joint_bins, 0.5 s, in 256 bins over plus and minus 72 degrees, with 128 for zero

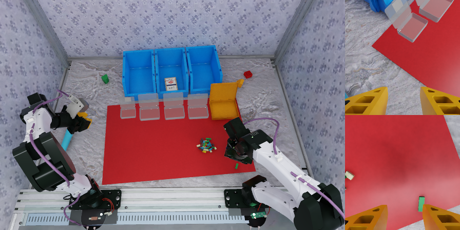R joints 25 56 35 -60 8 46, 157 -256 66, 22 -6 -97, -35 -94 -2, 35. L joints 30 85 59 -54 44 76, 297 352 130, 46 -53 -71, -75 -66 1, 33. Camera -169 -5 950, 50 0 -86, -1 -100 -1

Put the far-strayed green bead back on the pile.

123 124 125 126 127 127 97 128 128 128 128 128 128 89
